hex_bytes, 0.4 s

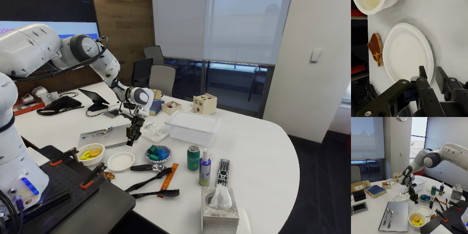R -283 592 816, -32 72 -62, 30 69 65, 21. Camera 649, -1 46 89, 100 2 0

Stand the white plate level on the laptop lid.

7FF8248127FA7F2800C37
